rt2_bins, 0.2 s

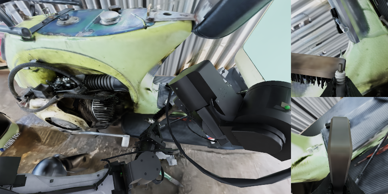R 299 -115 247, 75 -5 -66, -46 -76 -46, 11. L 261 -18 134, 94 -30 -17, 1 52 -85, 11. Camera 70 16 553, 61 1 -79, 1 -100 0

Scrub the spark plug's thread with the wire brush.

0 128 128 128 128 128 128 255 128 128 128 128 129 128 255
